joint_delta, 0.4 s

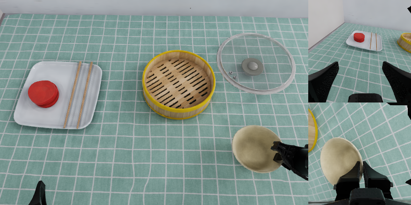R joints -9 80 -35 29 35 -3, 268 -282 78, 35 17 -92, -40 -87 -31, 6. L joints 6 -2 1 1 27 -7, 167 330 120, 92 14 -37, 18 -98 9, 100. Camera 86 29 683, 48 1 -88, 2 -100 0

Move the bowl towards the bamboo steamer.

R617500492462467636494
